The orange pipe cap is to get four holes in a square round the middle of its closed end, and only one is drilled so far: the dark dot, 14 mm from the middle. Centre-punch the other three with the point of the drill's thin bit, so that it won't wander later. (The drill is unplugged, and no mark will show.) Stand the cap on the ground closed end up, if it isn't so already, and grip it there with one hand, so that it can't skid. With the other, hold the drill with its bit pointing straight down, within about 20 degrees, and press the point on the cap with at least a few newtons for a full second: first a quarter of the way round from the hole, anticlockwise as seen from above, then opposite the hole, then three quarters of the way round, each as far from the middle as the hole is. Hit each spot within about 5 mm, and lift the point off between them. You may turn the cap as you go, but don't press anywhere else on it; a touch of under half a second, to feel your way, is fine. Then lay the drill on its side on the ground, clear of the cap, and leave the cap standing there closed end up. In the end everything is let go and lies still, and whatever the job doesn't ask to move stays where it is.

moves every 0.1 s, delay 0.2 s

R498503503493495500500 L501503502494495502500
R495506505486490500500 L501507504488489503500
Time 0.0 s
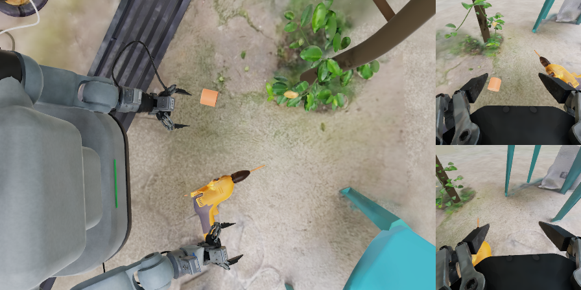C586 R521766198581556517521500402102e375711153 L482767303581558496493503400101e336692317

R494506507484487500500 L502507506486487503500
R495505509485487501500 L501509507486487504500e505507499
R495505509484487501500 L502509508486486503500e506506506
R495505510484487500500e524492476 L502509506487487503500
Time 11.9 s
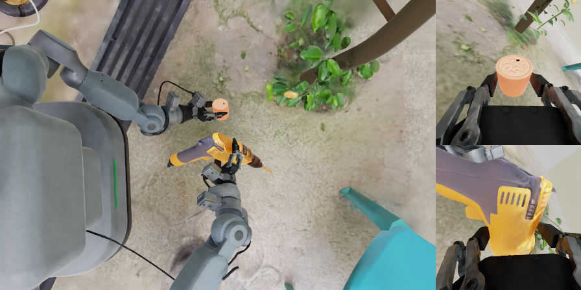C586 R508763276501557582559433545087e458697142 L508811314582553521550450429061e382717332

R505468538514505513490 L505499496517509499490e502504492
R505467539514505513490 L503501498516508500490
R503468540513505513490 L503502497516508500490
R502469540513504514490 L505500497517508499490
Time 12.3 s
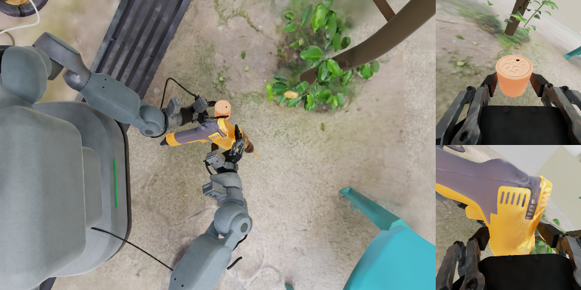C586 R507757288497543590576442530087e458702149 L510810312586547521538469413061e384718331

R502470540513503514490 L504504496517508499490
R503471538513503513490 L504508495516508500490e507506489
R505475526509502507490 L502507498510504500490e502505490
R504478523508501506490 L500513502505501500490
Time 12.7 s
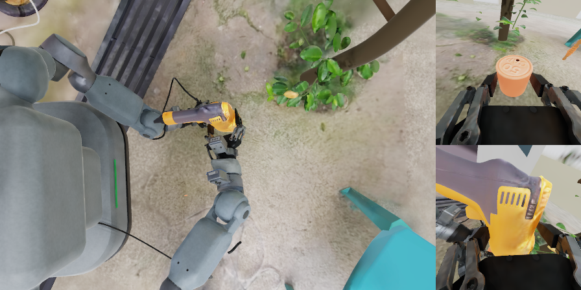C586 R505752302494529595588457519086e458707159 L512811310589540521526491404061e388720330

R504479524509502508490e498509522 L502516502504501500490
R503477527510502507490e498509523 L501517500504502501490
R502479523509501505490 L501513500
R505482518507501504490 L500509501
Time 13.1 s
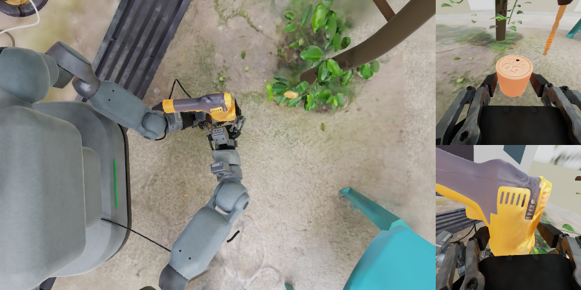C586 R504750309492521597593467514086e458711166 L512816310590538521523499403061e390722326

R505483516506501503490 L500507500e500503490
R505481515506501502490 L500506500e499503490
R506480514506501502490 L499505502
R506482513506501502490 L499505502
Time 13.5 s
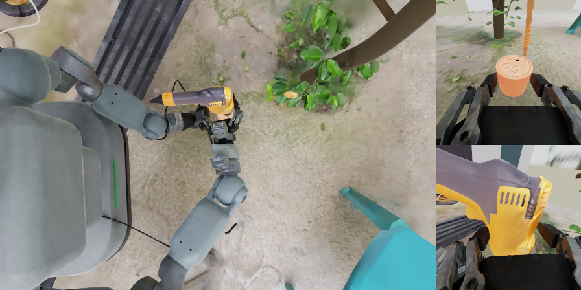C586 R503751314492516598596474513086e457713171 L513819309590538520522500402061e392723323

R506483512506501501490 L500504500
R506483510505501500490e507496506 L500503500
R506482509505501499490e509495504 L500503500
R507481507504500498490 L499503500
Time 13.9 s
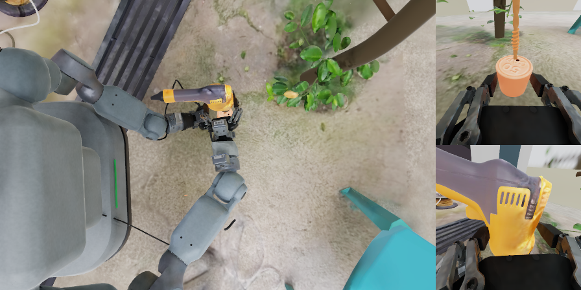C586 R503752316491514599597477511086e457714174 L513820310590537521523500403061e392723322

R508481506504500498490 L499503500
R508480507504501498490 L499503500
R507479507504501499490 L499503500
R506479508504500499490 L499503500
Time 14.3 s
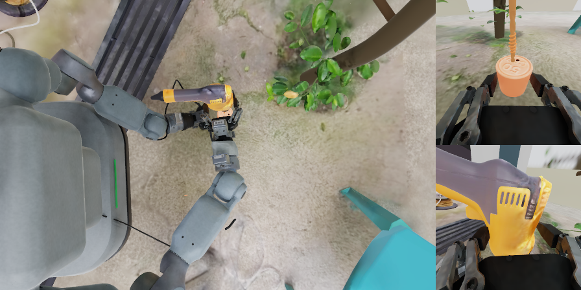C586 R503753316491513599597477512086e458713174 L513820310591537521522500403061e392724322

R505483506503500499490 L499503500
R503489504 L499503500
R502495501 L499503500
R501498500 L499503500
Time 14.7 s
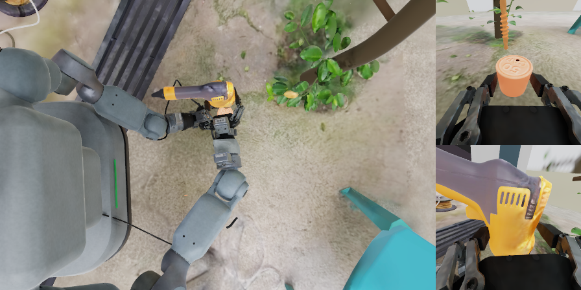C586 R504749318491511599597476511086e459712175 L513820310591537521522500403061e392724322

L499503500
L499503500
L499503500
L499503500
L499503500
L499503500
R500502499 L499503500
R501505498 L499502500
R501507498 L499503500
R500509498 L499503500
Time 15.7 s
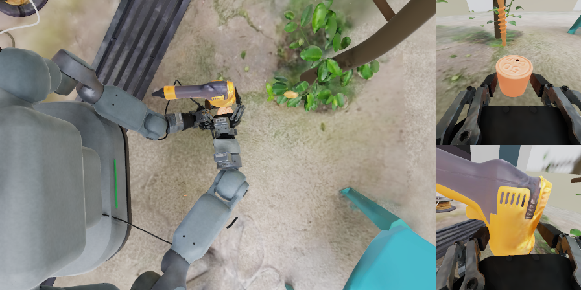C586 R504748318492510599597476510086e459712175 L513820310591537521523500403061e392724322

R498508499 L499503500
R497508500 L499503500
R497509500 L499503500
R497510500e504498501 L499503500
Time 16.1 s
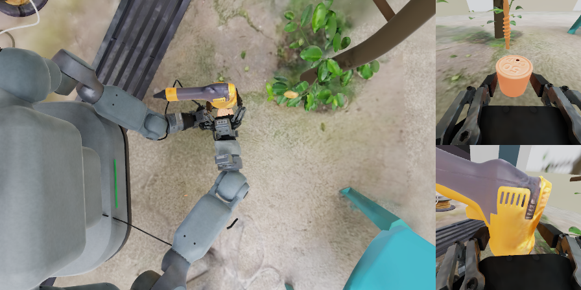C586 R505750317492510599597476510086e459712175 L513820310591537521523500403061e392724322

R496510500e504498502 L498503500
R498510500 L498503500
R500506500 L499503500
R499503501 L499502500
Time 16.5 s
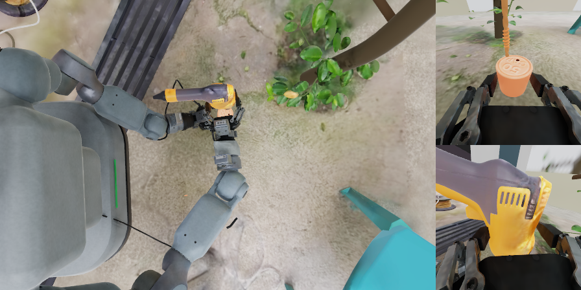C586 R504752317492510599597476510086e460712175 L513820310591537521523500403061e392724322

R498501501 L498503500
R498501501 L499503500
R498501501 L499502500
R499501501 L498502500
L499503500
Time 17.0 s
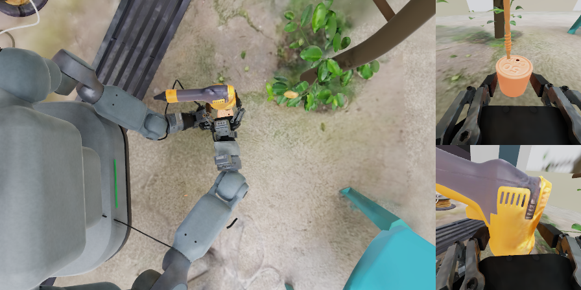C586 R505753317492510599597476510086e460712176 L513820310591537521523500403061e392724322

L499502500
L498503500
L498503500
L499502500
L499502500
L499502500
R500503500 L499502500
R500506501 L499502500
R500508500 L499502500
R499505500 L499502500
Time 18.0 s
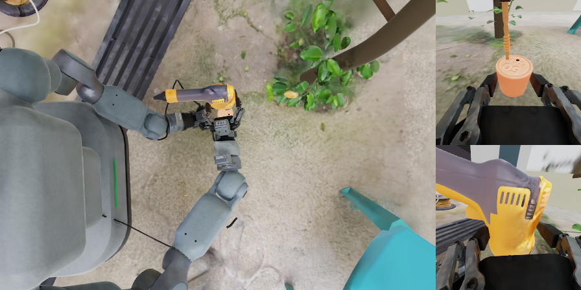C586 R505754317492510599596476510086e460712176 L513820310591537521522500403061e392724322

R499505499 L499502500
R499505498 L499502500
R499505498 L499502500
R500505498 L499502500
R500505498 L499502500
R499505498 L499502500
R500504498 L499502500
R500504498 L499502500
R500504499 L499502500
R500504499 L499502500
R499503499 L499502500
R500503499 L499502500
R500503499 L499502500
R500502499 L499502500
R500502499 L499502500
R500502499 L499502500
R500502499 L499502500
R500502499 L499502500
L499502500
L499502500
L499502500
L499502500
L499502500
R500494499 L499502500
R500487499 L499502500
R499482500 L499502500
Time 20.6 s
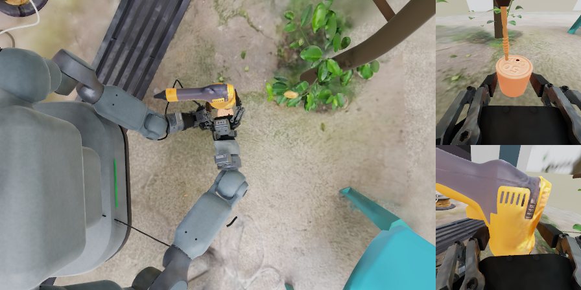C586 R505754318492509599596476510086e460712177 L513820310590537521522500403061e392724322

R499477503 L499502500
R499474505503499498490 L499502500
R498470507504499498490 L499502500
R493471509505499498490 L499502500
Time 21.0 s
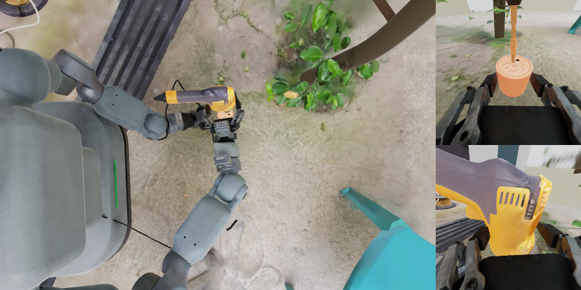C586 R504754315492514599597478511086e459712173 L513820310591537521522500403061e392724322

R489472510506499498490 L499502500
R487480509506499498490 L499502500
R489486508505499498490 L499502500
R492485508505500498490e503498500 L499502500
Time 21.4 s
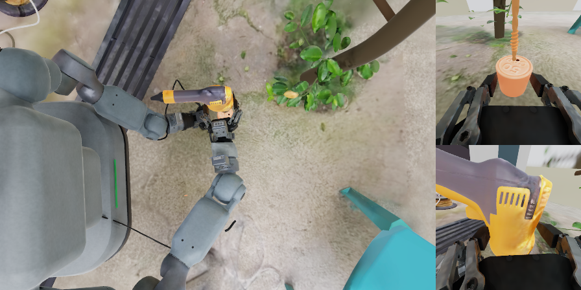C586 R502753315492514599597478511086e459712171 L513820310591537521522500403061e392724322

R494483508505500499490e504497500 L499502500
R495482508505499499490 L499502500
R496485508505499499490 L499502500
R497488508504499499490 L499502500
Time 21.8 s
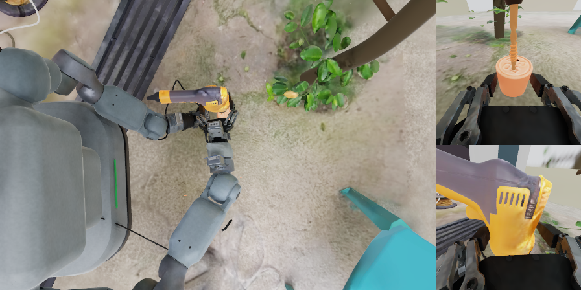C586 R500754315493514599597477510086e458712171 L513820310591537521522500403061e392724322

R498491508504499499490 L499502500
R499490506504499499490 L499502500
R500490505503500499490 L499502500
R501490504 L499502500
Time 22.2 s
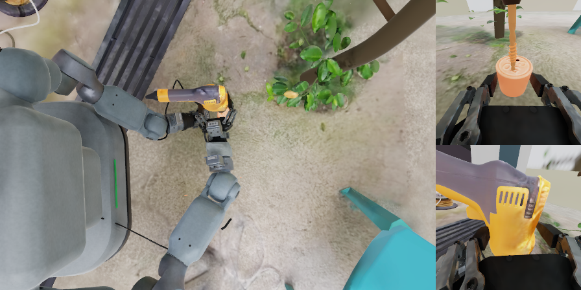C586 R498754316492512599597477511086e458712171 L513820310591537521522500403061e392724322

R501490504 L499502500
R501490504 L499502500
R501490504 L499502500
R501490504 L499502500
R501491504 L499502500
R500491503 L499502500
R500492503 L499502500
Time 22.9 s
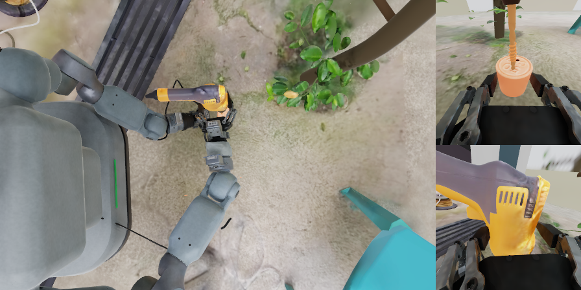C586 R499754316493511599597476510086e458712172 L513820310591537521522500403061e392724322

R500492503 L499502500
R500494503 L499502500
R500495502 L499502500
R500497501 L499502500
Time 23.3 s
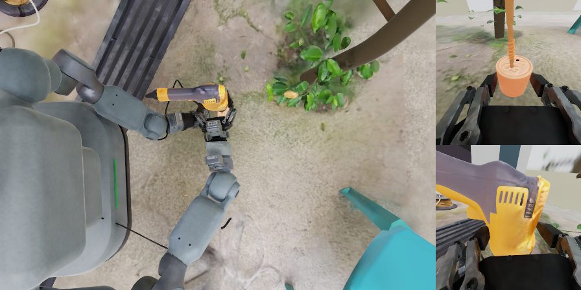C586 R499753317492511599597476510086e458712172 L513820310591537521522500403061e392724322

L499502500
L499502500
L499502500
R500502500 L499502500
R500505499 L499502500
R500506499 L499502500
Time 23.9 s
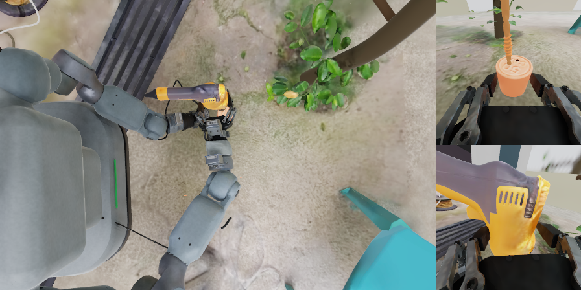C586 R498752317492510599596476510086e458712172 L513820310591537521522500403061e392724322

R500506498 L499502500
R499504499 L499502500
R498503499 L499502500
R498503499 L499502500
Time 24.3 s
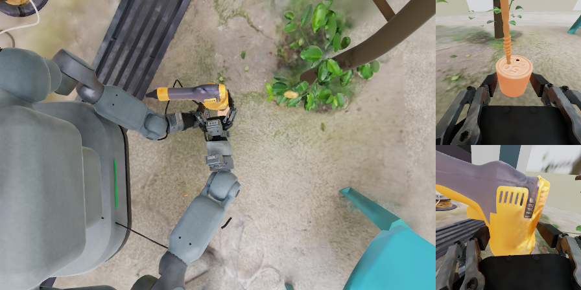C586 R499753317492509599596475510086e458712172 L513820310591537521522500403061e392724322

R498503499 L499502500
R499503499 L499502500
R499502499 L499502500
R499502500 L499502500
L499502500
L499502500
L499502500
L499502500
R500504500 L499502500
R500507499 L499502500
R500507500 L499502500
R500505500 L499502500
R501505499 L499502500
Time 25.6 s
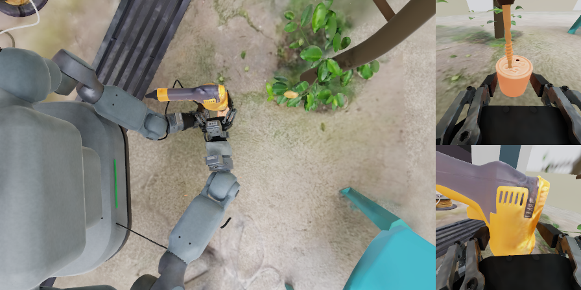C586 R498754317492509599596475510086e458713173 L513820310590537521522500403061e392724322

R501505498 L499502500
R501505498 L499502500
R501505498 L499502500
R501505498 L499502500
R501505498 L499502500
R501504498 L499502500
R501504498 L499502500
R501504499 L499502500
R501504499 L499502500
R501503499 L499502500
R501503498 L499502500
R501503499 L499502500
R501503499 L499502500
R501502499 L499502500
R501502499 L499502500
R501502499 L499502500
R501502499 L499502500
R501502499 L499502500
R500502499 L499502500
R500502499 L499502500
R500502499 L499502500
R500502499 L499502500
R500495499 L498502500
R500488499 L498502500
R499482499 L499502500
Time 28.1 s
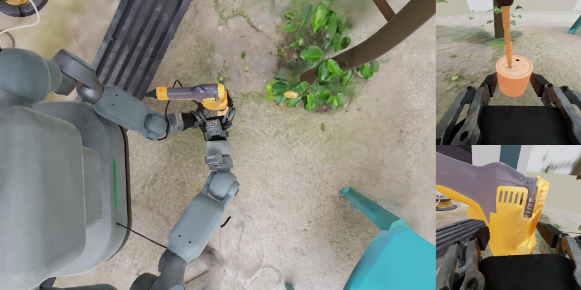C586 R498754317492509599596475510086e458713174 L513820310590537521522500403061e392724322

R497477502 L499502500
R497474504503498499490 L499502500
R497471506504498499490 L499502500
R498471505505498499490 L499502500
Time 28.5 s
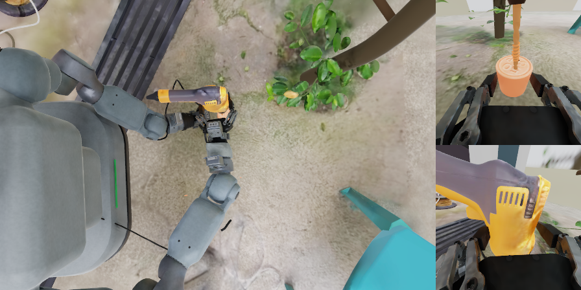C586 R499755315493514599597477510086e458712170 L513820310590537521522500403061e392724322

R498473503506498499490 L499502500
R499480502506498499490 L499502500
R499483503506499498490 L499502500
R499485504505499499490 L499502500
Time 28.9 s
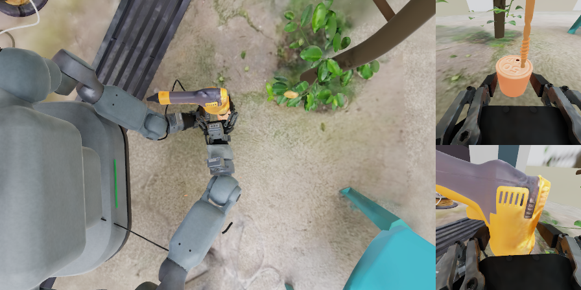C586 R500754313493514599597478510086e459711168 L513820310590537521522500403061e392724322

R498484505505499499490 L499502500
R497486506505498499490 L498502500
R497488507505499499490 L498502500
R498491507504499499490 L499502500
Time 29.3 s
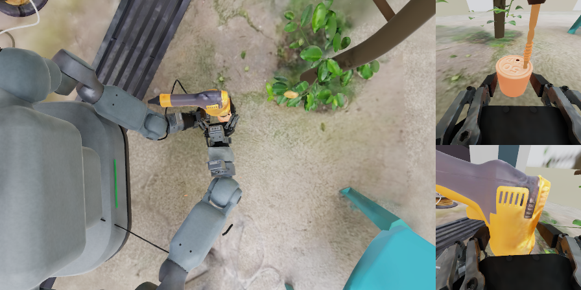C586 R500755312493513599597477510086e458711168 L513820310590537521522500403061e392724322

R498491506503499499490 L499502500
R499490505 L499502500
R499490504 L499502500
R499490504 L499502500
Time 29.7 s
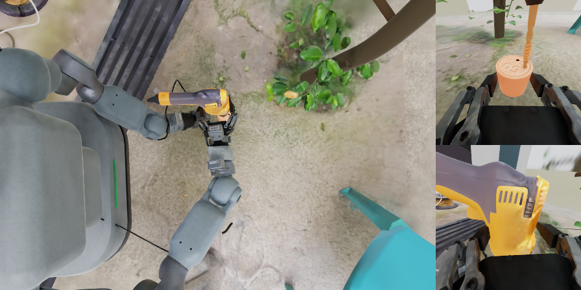C586 R500755313492512599597477510086e458712170 L513820310590537521522500403061e392724322

R499490504 L499502500
R499491503 L499502500
R499491503 L499502500
R499492503 L499502500
R499492503 L499502500
R499493503 L499502500
R499494503 L499502500
R499495502 L499502500
R499497501 L499502500
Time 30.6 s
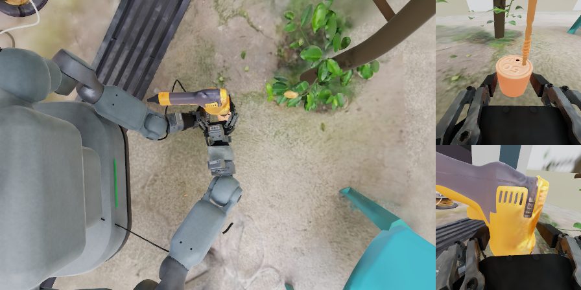C586 R500754313492511599596476511086e458711170 L513820310590537521522500403061e392724322

L499502500
L499502500
L499502500
R501502499 L499502500
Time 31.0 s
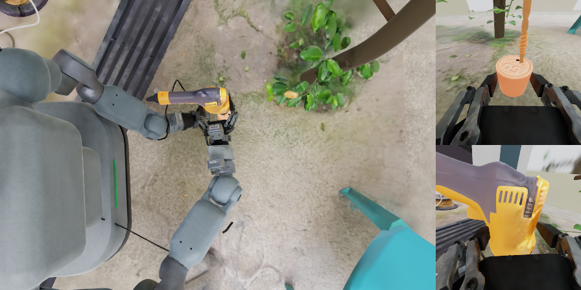C586 R500753314492510599596476511086e459711170 L513820310590537521522500403061e392724322

R501503497 L499502500
R502505497 L499502500
R502507498 L499502500
R501506498 L499502500
R500504499 L499502500
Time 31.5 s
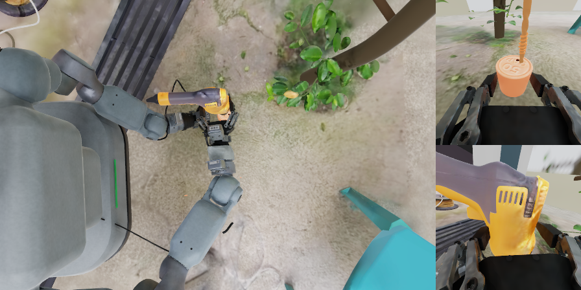C586 R500753313491510599596475511086e459711170 L513820310590537521522500403061e392724322

R499503500 L499502500
R499503500 L499502500
R499503500 L499502500
R500503499 L499502500
R499503499 L499502500
R499502500 L499502500
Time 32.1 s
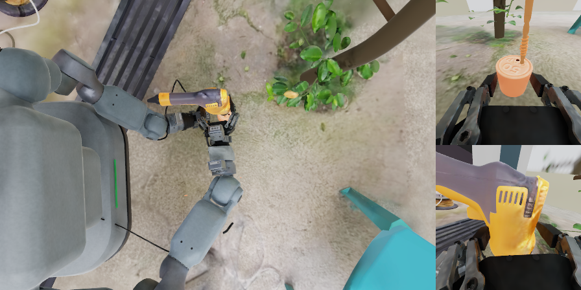C586 R500754313492510599596475510086e459712170 L513820310590537521522500403061e392724322

L499502500
L499502500
L499502500
L499502500
L499502500
R500503500 L499502500
R500506500 L499502500
R500506500 L499502500
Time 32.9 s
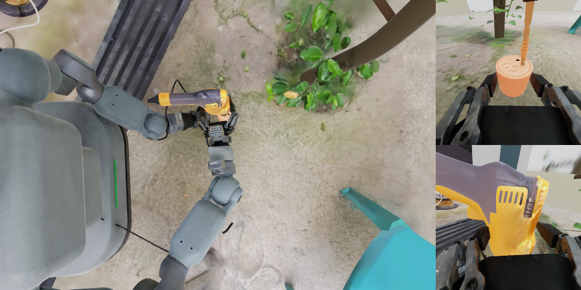C586 R500754313492510599596476510086e458712170 L513820310590537521522500403061e392724322

R500505499 L499502500
R500505498 L499502500
R501505497 L499502500
R501505497 L499502500
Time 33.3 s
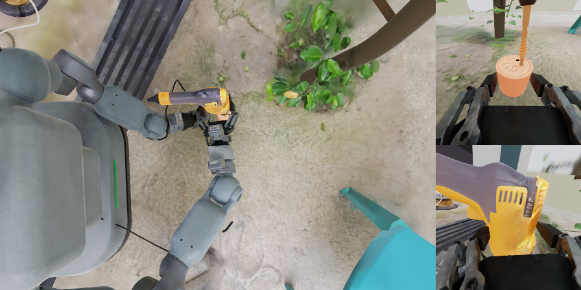C586 R500754314492509599596475510086e458712171 L513820310590537521522500403061e392724322

R501505498 L499502500
R501505498 L499502500
R501504498 L499502500
R500504498 L499502500
R500504498 L499502500
R501504498 L499502500
R500503499 L499502500
R500503499 L499502500
R500503499 L499502500
R500503499 L499502500
R500502499 L499502500
R500502499 L499502500
R500502499 L499502500
R500502499 L499502500
R500502499 L499502500
L499502500
L499502500
L499502500
L499502500
R500500499 L499502500
R500499499 L499502500
R500496500 L499502500
R500492500 L499502500
R500487498500500499490 L499502500
R499482498499499497490 L499502500
R500480494498499494490 L499502500
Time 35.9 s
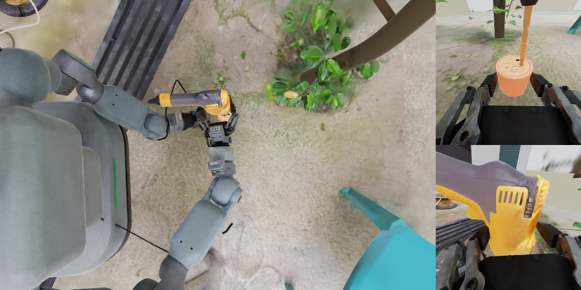C586 R500755312493511599596476510086e458711169 L513820310590537521522500403061e392724322

R502477492498499491490 L499502500
R504477488497499488490 L499502500
R503472489497498486490 L499502500
R502475488496496484490 L499502500
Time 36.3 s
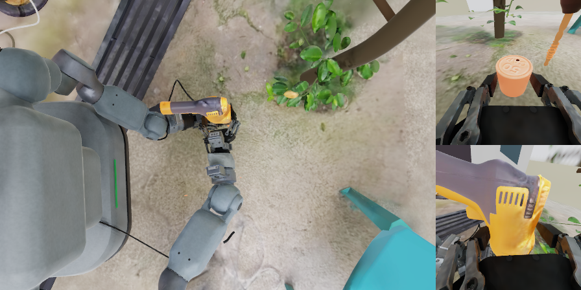C586 R502757305495523597594470512086e459708162 L513820310590537521522500403061e392724322

R502481485495496483490 L499502500
R502486485494496484490 L499502500
R500487486494495484490 L499502500
R499487488494494484490 L499502500
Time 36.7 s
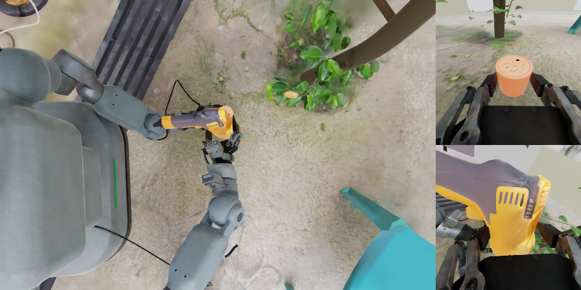C586 R504759294499538592586453521086e460702152 L513820310590537521522500403061e392724322

R499488488494493484490 L499502500
R499490488493493485490 L499502500
R499492489493492485490 L499502500
R497494490492491485490e502491492 L499502500
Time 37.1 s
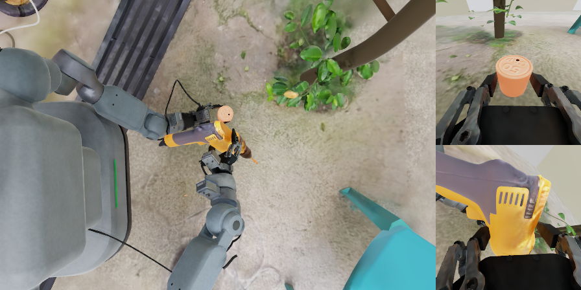C586 R506763284502552586575442533086e461697145 L513820310590537521522500403061e392724322

R496496490492491486490e502492493 L499502500
R496497491492491487490 L499502500
R496499491491491487490 L499502500
R495500491491490488490 L499502500
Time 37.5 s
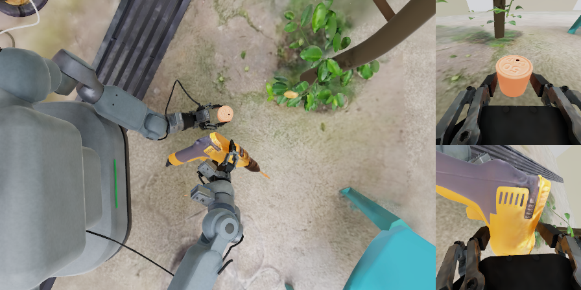C586 R506770272507567574557437552086e461692140 L513820310590537521522500403061e392724322

R494501492490489488490 L499502500
R494503492490489488490 L499502500
R494504493490489489490 L499502500
R493506492489488490490 L499502500
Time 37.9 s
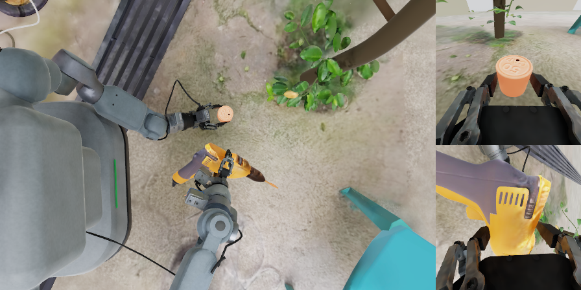C586 R506776263511579561540441570086e463689139 L513820310590537521522500403061e392724322

R493507493489488491490 L499502500
R493508496489487491490 L499502500
R492509496489487491490 L499502500
R491511495488487492490 L499502500
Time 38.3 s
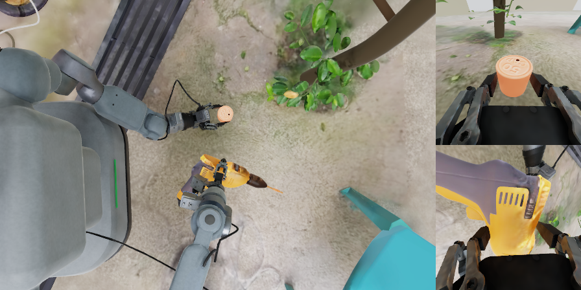C586 R504784254515588545521453585086e466687139 L513820310590537521522500403061e392724322

R491513494488487493490 L499502500
R491514495488487494490 L499502500
R492515493487487494490 L499502500
R492517494486487495490 L499502500
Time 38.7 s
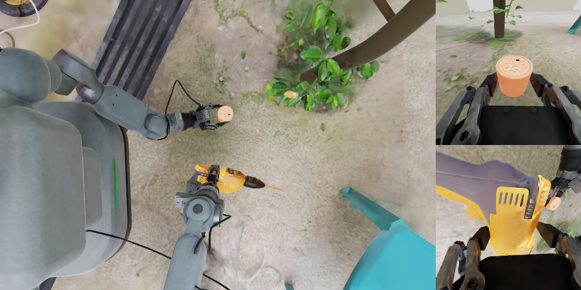C586 R501793247517594529503470595086e469687144 L513820310590537521522500403061e392724322

R491518494486487496490e508509523 L499502500
R492521495487487496490e506511524 L499502500
R491524494487488497490 L499502500
R490526495488489498490 L499502500
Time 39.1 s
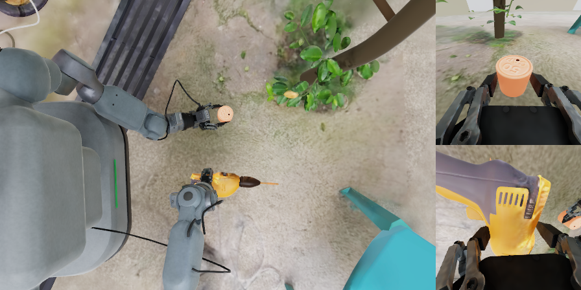C586 R498802240520597512485491598086e473689151 L513820310590537521522500403061e392724322

R492523498491491498490 L499502500
R496516501494494499490 L499502500
R497512503496496499490 L499502500
R499510505498496499490 L499502500
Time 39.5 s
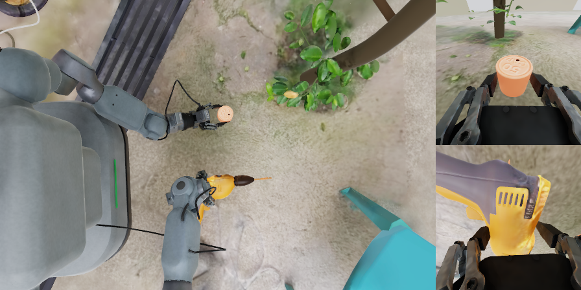C586 R494814236522598499473507596086e474693159 L513820310590537521522500403061e392724322

R498509505498497499490 L499502500
R498507505 L499502500
R499502507500498500490 L499502500
R500501507 L499502500
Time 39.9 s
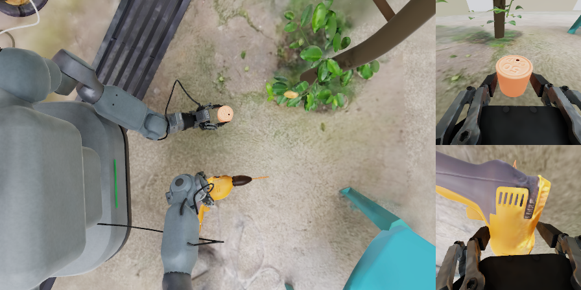C586 R493819234522597495470511595086e474696163 L513820310590537521522500403061e392724322

R501501508 L499502500
R500503509500498500490 L499502500
R500502509 L499502500
R500501509 L499502500
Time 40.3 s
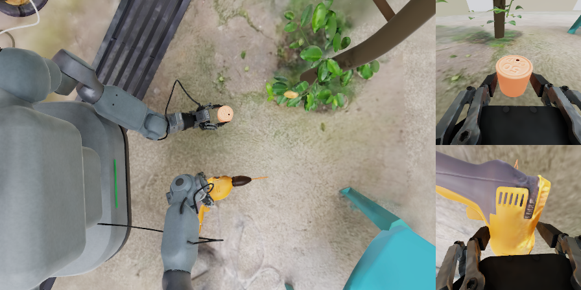C586 R493822234522597495469512594086e473696164 L513820310590537521522500403061e392724322

R500499508 L499502500
R500497508 L499502500
R500496509e498503502 L499502500
R500495510e498503502 L499502500
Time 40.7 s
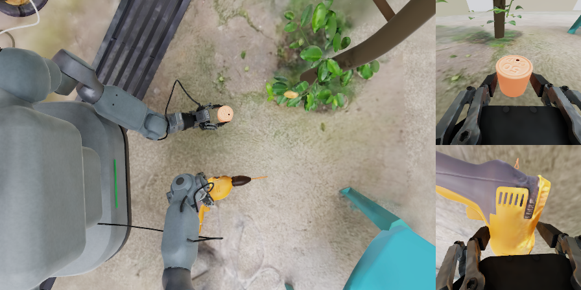C586 R493824234522597494469512594086e473698165 L513820310590537521522500403061e392724322

R500496508 L499502500
R500498504 L499502500
R500499502 L499502500
L499502500
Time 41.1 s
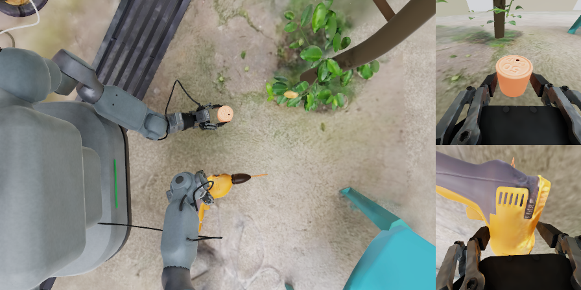C586 R493823236522597495468512594086e472698166 L513820310590537521522500403061e392724322

L499502500
L499502500
L499502500
L499502500
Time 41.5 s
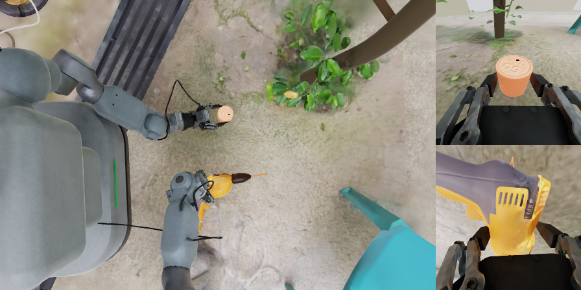C586 R493823236522597495468512594086e472698166 L513820310590537521522500403061e392724322

L499502500
L499502500
L499502500
R500503500 L499502500
R500506500 L499502500
R500507500 L499502500500500500540
R500506499 L499502500500500500540
R500504498500500500516 L499501500500500500538
R500502499500500500516 L501498500500500500519
R500502499500500500515 L501498500500500500505
